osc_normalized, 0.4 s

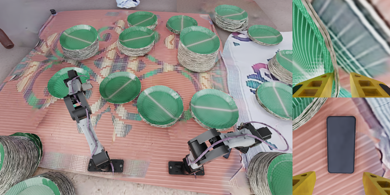R 119 -482 116, 25 -15 -96, -54 -84 -1, 59. L 479 504 37, 26 27 -93, -66 -65 -38, 22. Camera -185 -5 982, 57 2 -82, 3 -100 0

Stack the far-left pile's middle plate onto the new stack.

[0.000, 0.000, 0.000, 0.000, 0.000, 0.000, -0.26, 0.014, 0.010, -0.051, 0.000, 0.000, 0.000, 0.53]
